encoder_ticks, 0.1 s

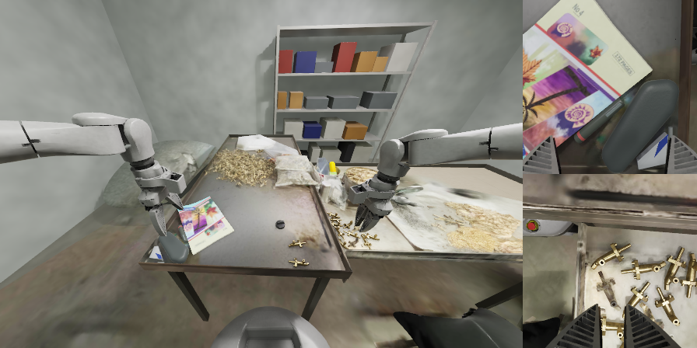R joints 83 -68 -153 -110 21 -27 61, 447 -375 51, -1 0 -100, 100 3 -1, 23. L joints -84 79 141 -118 -10 32 -78, 434 366 121, 0 0 -100, -100 6 0, 110. Base. Camera 49 25 573, 84 0 -54, 0 -100 -1
2987,1273,305,793,2292,1741,2737,23,1087,2943,3656,703,1932,2408,1166,110,0,0,2048

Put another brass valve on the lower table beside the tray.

2981,1319,352,707,2347,1652,2707,24,1087,2943,3656,703,1932,2408,1166,110,0,0,2048
